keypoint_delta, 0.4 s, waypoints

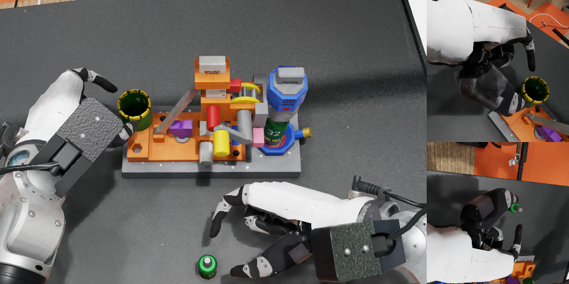R 14 684 156, -70 57 -43, -48 5 87, 41, tips 11 75 185, 0 132 184, -11 82 116, -28 85 117, -46 87 119. L -113 673 332, 61 71 36, 51 0 -86, 48, tips 6 -70 186, -4 -136 182, -16 -83 118, -33 -83 117, -51 -87 118. Camera 769, 0 92 39, 100 0 0

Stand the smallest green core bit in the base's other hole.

R486504493518537524523530516 L500500500503500494496500506t500500500i500500500
